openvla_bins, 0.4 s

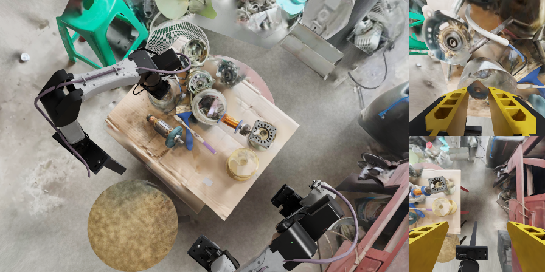R 258 181 995, 28 -16 95, 78 62 -12, 94. L -160 -161 1289, 2 12 99, 78 62 -9, 28. Camera 1304, 0 -21 -98

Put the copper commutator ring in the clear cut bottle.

128 128 128 128 128 128 255 129 129 137 128 128 128 1
